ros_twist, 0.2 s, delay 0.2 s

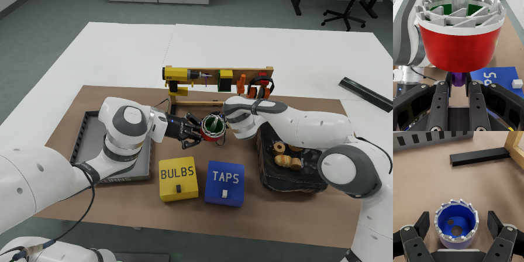R 647 54 33, 16 81 -57, 98 -19 0, 78. L 421 18 276, 13 -87 -48, -98 -5 -18, 22. Camera 17 7 866, 58 7 -81, 10 -100 -1

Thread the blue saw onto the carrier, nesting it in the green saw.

right_twist: {linear: {x: 0.002, y: 0.000, z: 0.001}, angular: {x: 0.00, y: 0.00, z: 0.00}}
right_gripper: {position: 0.078}
left_twist: {linear: {x: 0.000, y: 0.000, z: 0.000}, angular: {x: 0.00, y: 0.00, z: 0.00}}
left_gripper: {position: 0.000}
